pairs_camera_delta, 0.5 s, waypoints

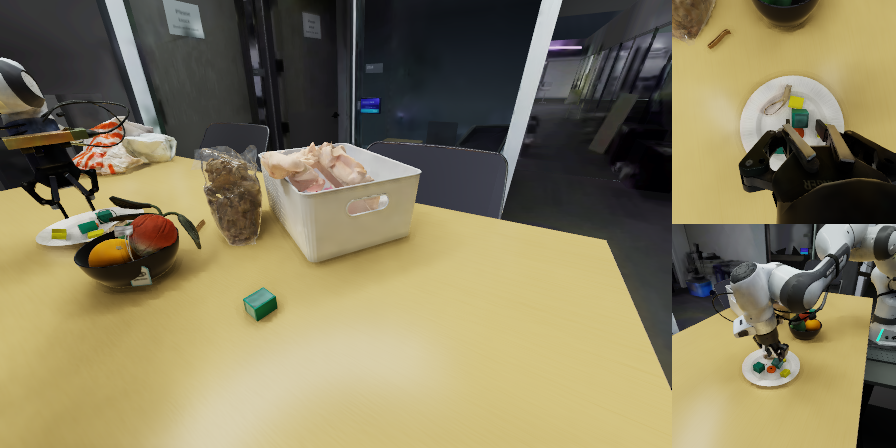R -647 -32 698, 31 92 24, -65 38 -66, 50. Camera 341, -2 -89 -46

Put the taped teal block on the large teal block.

position x=+13 y=+33 z=+6 rotation rx=-1.3 ry=-1.7 rz=+2.6 grip=+1
